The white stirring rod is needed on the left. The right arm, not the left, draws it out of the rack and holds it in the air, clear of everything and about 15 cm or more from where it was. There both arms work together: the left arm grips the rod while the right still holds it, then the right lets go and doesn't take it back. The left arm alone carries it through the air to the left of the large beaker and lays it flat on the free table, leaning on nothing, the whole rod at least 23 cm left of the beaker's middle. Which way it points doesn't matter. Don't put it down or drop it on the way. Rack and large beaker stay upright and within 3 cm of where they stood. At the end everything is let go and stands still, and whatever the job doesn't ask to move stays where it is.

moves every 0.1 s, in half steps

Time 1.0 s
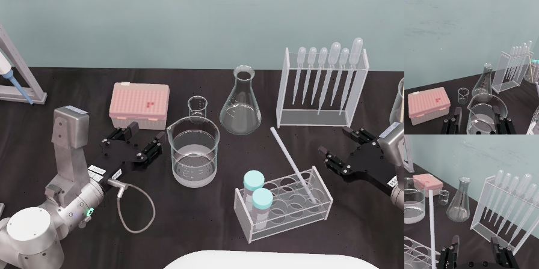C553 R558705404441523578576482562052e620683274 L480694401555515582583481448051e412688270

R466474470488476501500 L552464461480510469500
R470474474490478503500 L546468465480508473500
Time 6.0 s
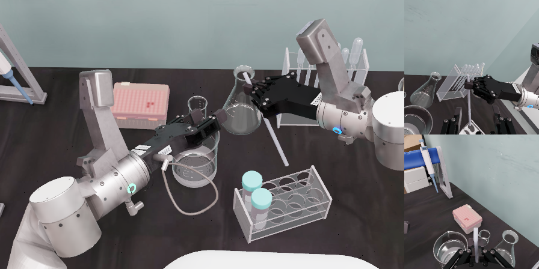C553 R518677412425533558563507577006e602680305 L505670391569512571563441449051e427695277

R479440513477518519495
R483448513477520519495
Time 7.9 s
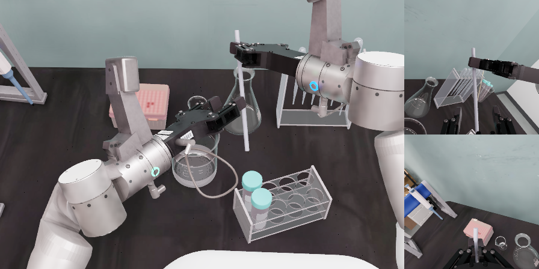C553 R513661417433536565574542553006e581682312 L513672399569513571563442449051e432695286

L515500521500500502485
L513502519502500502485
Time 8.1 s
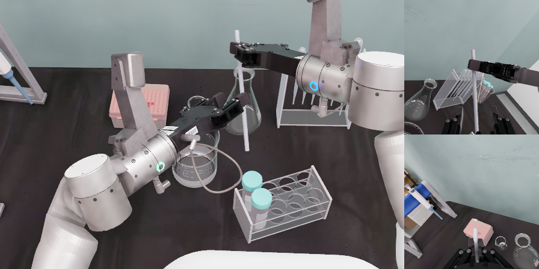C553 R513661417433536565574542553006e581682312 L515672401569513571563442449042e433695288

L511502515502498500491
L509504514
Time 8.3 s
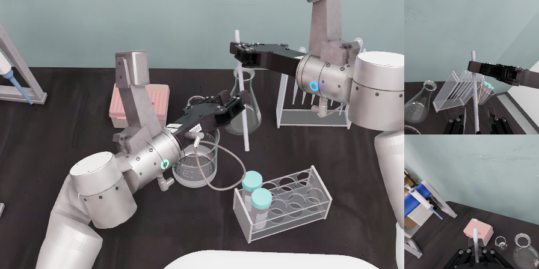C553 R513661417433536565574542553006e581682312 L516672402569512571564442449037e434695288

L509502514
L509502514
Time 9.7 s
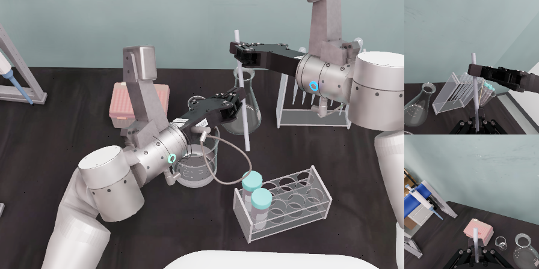C553 R513661417433536565574542553009e581682312 L518672405569513572564442449006e436694291

R500500500500500500528
R500500498500500500521
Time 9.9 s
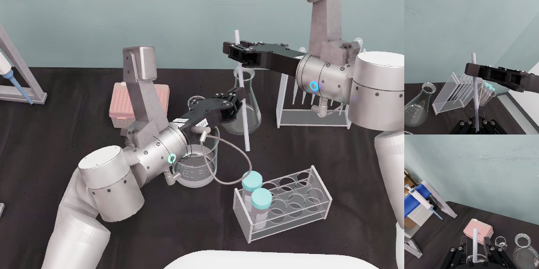C553 R513661417433536565574542553030e581682312 L518672405569513572564442449006e436694291

R500500498500500500505
hold
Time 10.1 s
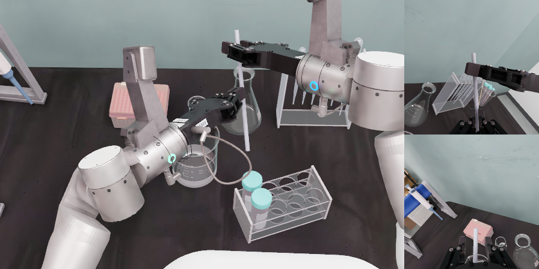C553 R513661417433536565574542553032e581682312 L518672405569513572564442449006e436694291

hold
hold
R517490489500500500518 L480512495496500506495
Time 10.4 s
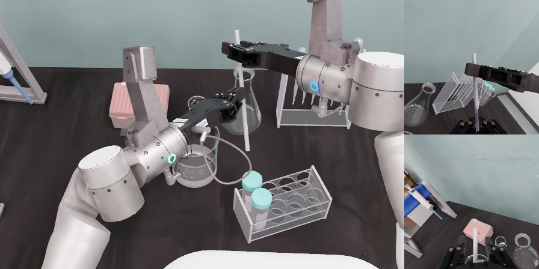C553 R513661417433536565574542553032e581682312 L518672405569513572564442449006e436694291

R533478478500500500518 L461522490491498511495
R543470476500500502512 L441528489489496515495
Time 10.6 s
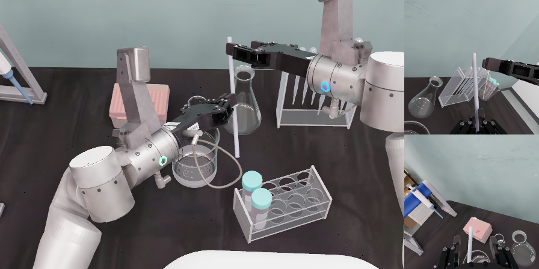C553 R517658414433537564574542553049e583683311 L513675403568520571567444452006e433694290

R545470473e546494491 L437530484487496517495
R543474477e560488493 L435530486487496517495
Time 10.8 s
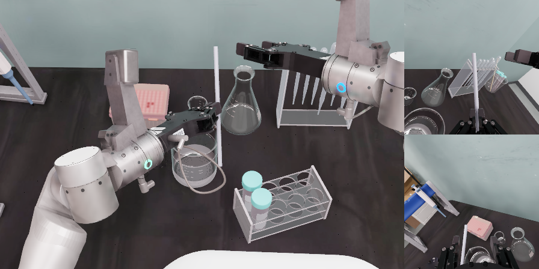C553 R521656411432536564573544553051e587683311 L507679401565527570571445455006e431694288

R537480484 L437530486489496517495
R527482486 L435532486489496519495
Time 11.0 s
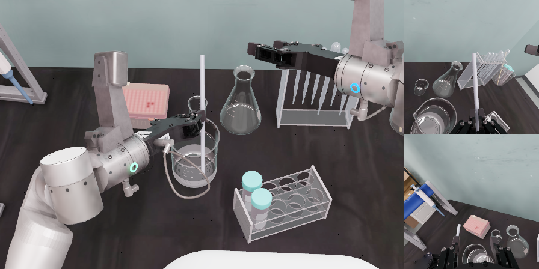C553 R524654409432536564573543553051e591682310 L501682400563535570575448458006e428693287

R523482487 L435534484487496519495
R516490493 L457518492493496510495
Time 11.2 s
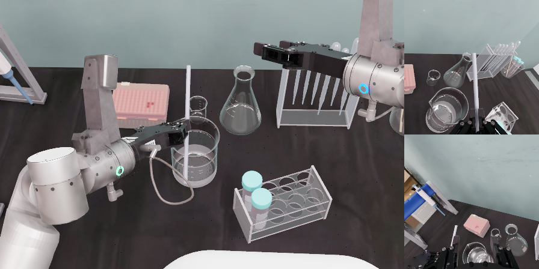C553 R526653408432536564573543553051e593681310 L495685398560541569578451461006e425692286

R506494498 L457518492493496510495e454478499
Re538482498 L445530485487498515495e438468498
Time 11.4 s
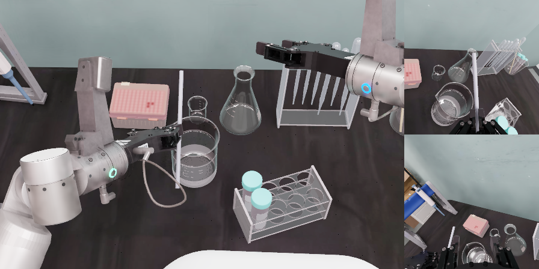C553 R526652408432536564573543553051e595680309 L491688397558546568580452464006e421690286

Re548476497 L429534486487496521495
R508502502 L457518492493496512495
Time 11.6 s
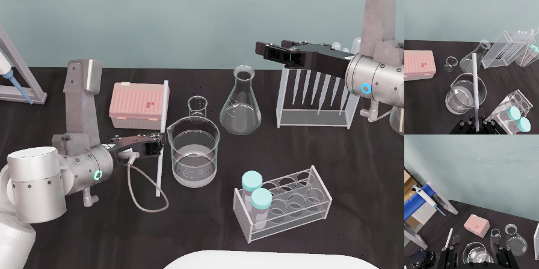C553 R527652408433536564573543553051e598678309 L485691395554552566583456467006e417688285

L459518490493498510495e454468499
L445528483487498515495e438456498
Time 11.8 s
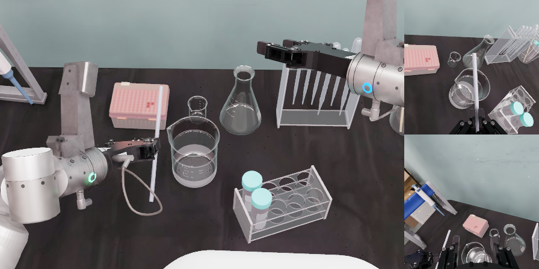C553 R527652408433536564573542553051e599678309 L481693394552556564585457469006e413685285

Re546472497 L425534486487494523495
Re554464497 L457520492493498512495
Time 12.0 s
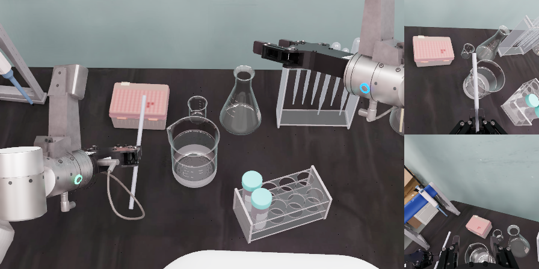C553 R526652408432535564573543553051e602676309 L475696392547562563588462472006e408682285

R510506503 L459520492493498510495e456458501
L443530485487496517495e444444499
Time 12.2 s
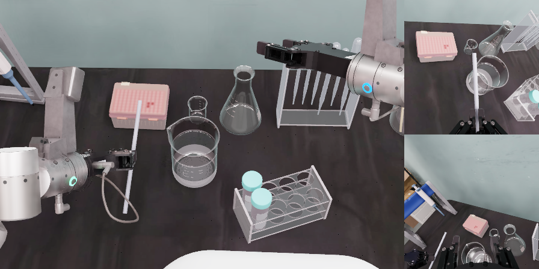C553 R527652408433536565574542553051e604675309 L471699391545566560589464474006e404678284

Re536472496 L427536486485496523495
Re544466495 L455520493493498512495
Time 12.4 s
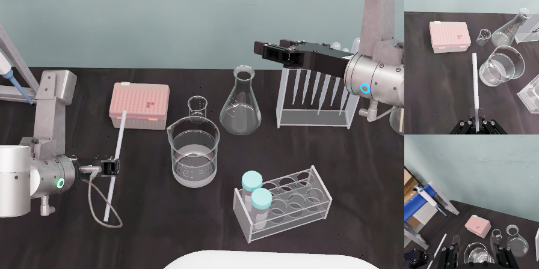C553 R526652408432535564573543554051e606674309 L466701389540571558592468476006e401674284

R506504502 L455520493493496510495e468458498
L443530485487496515495e462446498
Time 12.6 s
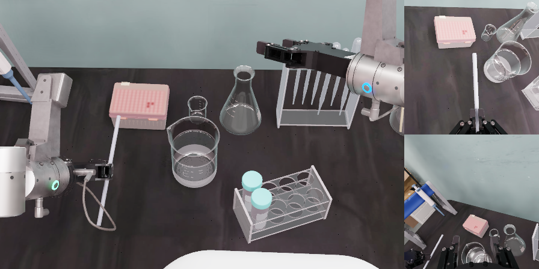C553 R527652408433536565574542553051e608672309 L461704388536575555593471478006e398670284

L427534486485496521495
Re530472496 L455520493493498512495
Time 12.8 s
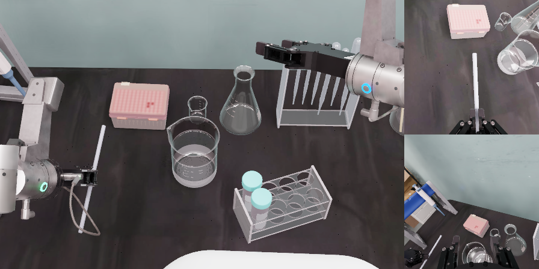C553 R526652408432536564573543553051e609671308 L455707387531579552595476480006e395667284

Re532470496 L457520492493498512495
R506502502 L443530485487496517495e476456501
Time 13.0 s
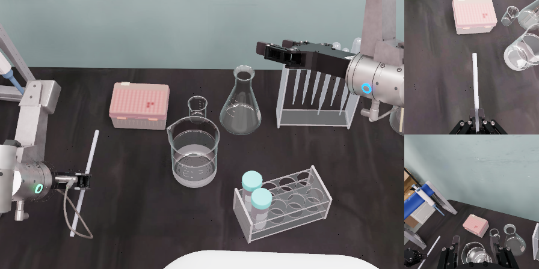C553 R527652408433536565574542553051e611668308 L451710385527582549596479481006e394664284

L433534484485494519495e474448503
L452518493493496512495
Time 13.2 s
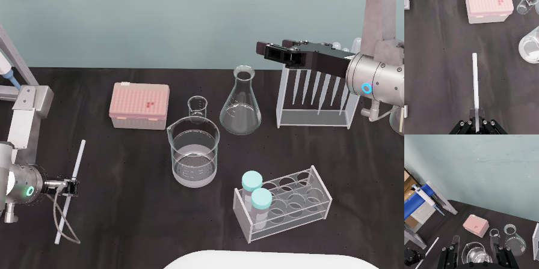C553 R527652408433536564574542553051e611668308 L446712384522586547597484483006e392660284

L460524494493498510495
Re518480499 L449540489489498515495
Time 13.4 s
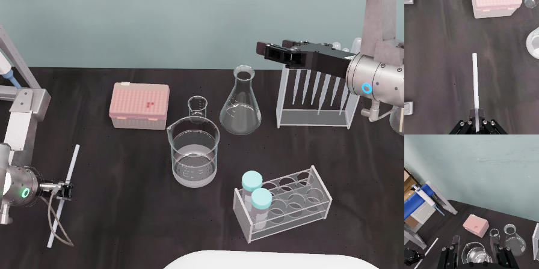C553 R526652408432536564573543553051e612668308 L441716383518588543598488484006e391659284

Re518480499 L439548487487496519495e492480506
L462528494493496510495e490474509
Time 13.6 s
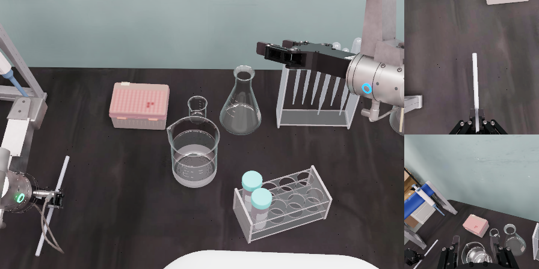C553 R527652408433536564574542553051e614666308 L437720381514591540599492485006e391658285

L474528500494498508495
L478536499494498508495
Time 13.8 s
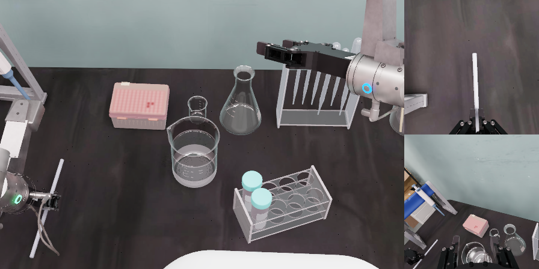C553 R527652408433536564574542553051e614666308 L434723381510592538599495486006e391657286

L482542497494498506495
L486534499496498504495
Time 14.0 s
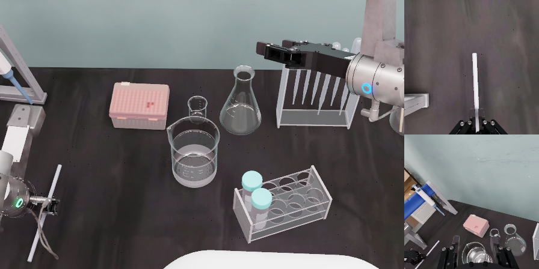C553 R527652408433536564573543553051e614666308 L432727381508593537599497487006e391658286

L490530497496498504495e499490510
Re510486499 L494516498e497482510
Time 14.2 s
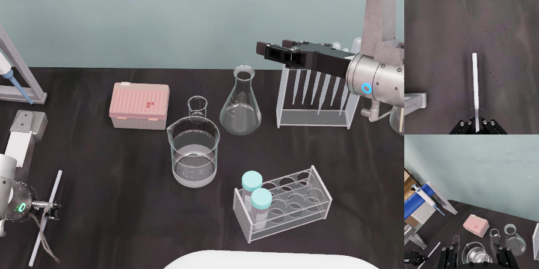C553 R527652408433536564573543553051e614666308 L432730381507593536599497487006e391658287

Re510486499 L490510503
L490510505498500502495
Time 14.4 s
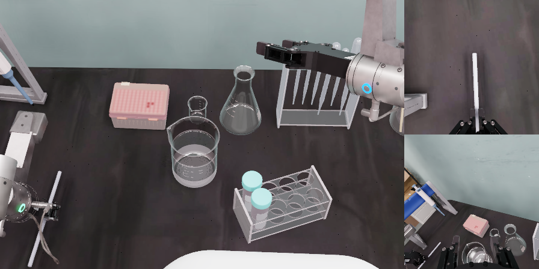C553 R527652408433536564573543553051e615664308 L431731381506593535599498487006e391657287

L492514500
L496514502498498502495
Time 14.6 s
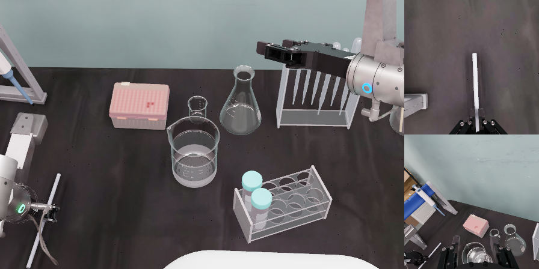C553 R527652408433536564573543553051e615664308 L431732381505594535599499487006e391657288

L494514502e499490510
L496514500e499486510
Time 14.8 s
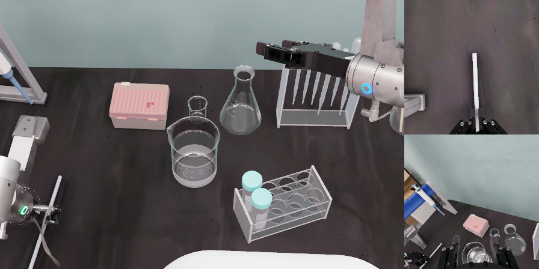C553 R527652408433536564573542553051e615664308 L431734381506594534599499488006e391656289

L492506500
L492502502
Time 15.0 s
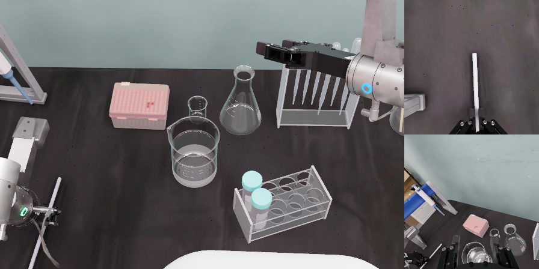C553 R527652408433536564573542553051e615664308 L431735380505594534599499488006e391656289

L494498504
L494498504
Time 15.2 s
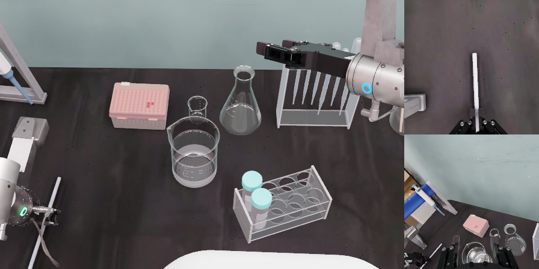C553 R527652408433536564573543553051e615664308 L430734381505594534599499488006e391656289

L496498502
L496498502
hold
L498502500
L498506500
L498508500
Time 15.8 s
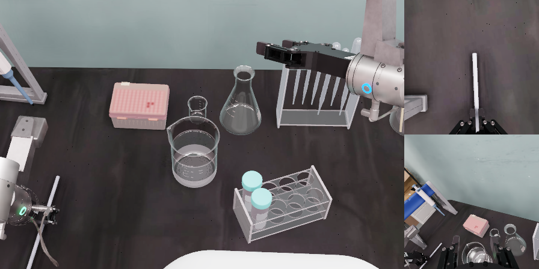C553 R527652408433536564573543553051e615664308 L430735381505594535599499488006e391656289

L500510498
L502512498
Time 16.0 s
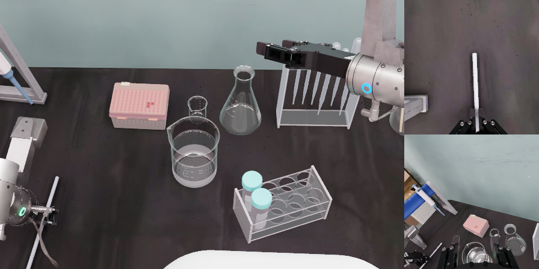C553 R527652408433536564573543553051e615664308 L430735381505594535599499488006e391656289

L504512498
L504510498e498490508
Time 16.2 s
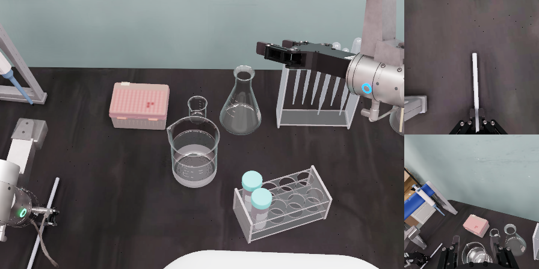C553 R527652408433536564573543553051e615664308 L430736381505594535599499488006e391656289

L504510498e498488508
L500500500
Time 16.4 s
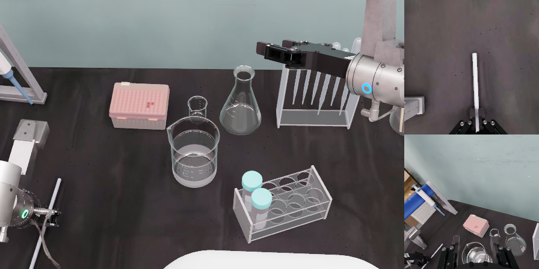C553 R527652408433536564573543553051e615664308 L430737381505594535599499488006e391655290

hold
hold
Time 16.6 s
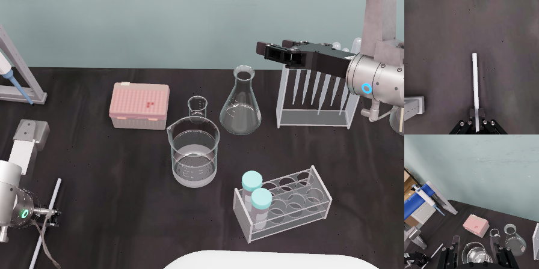C553 R527652408433536564573543553051e615664308 L430737381505594534599499488006e391654290

hold
L500500500500500500515
L500498500500500500515
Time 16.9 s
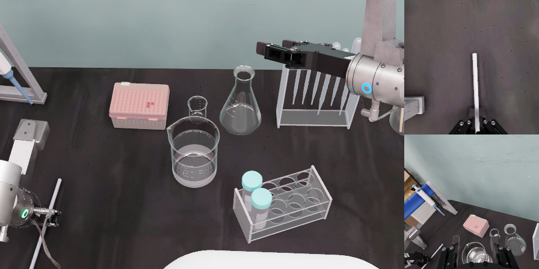C553 R527652408433536564573543553051e615664308 L430736381505594535599499488012e391654290

L502484498500500500521
L502472492500500500513
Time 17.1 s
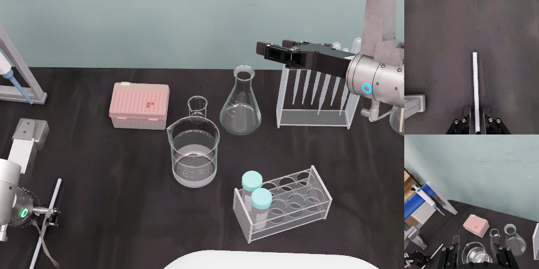C553 R527652408433536564573543553051e615664308 L430735380505594534599499488025e391654290

L506448492502500500514
L510430491502500500509
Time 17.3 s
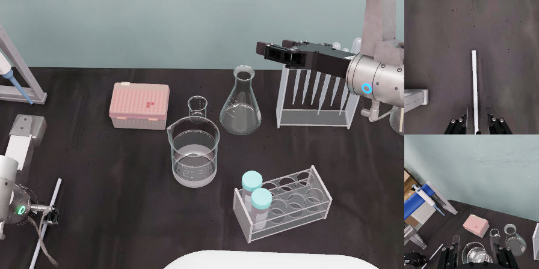C553 R527652408433536564573543553051e615664308 L431730379505594534599499489033e390652289

L512426493502502500513
L510428495502502500509
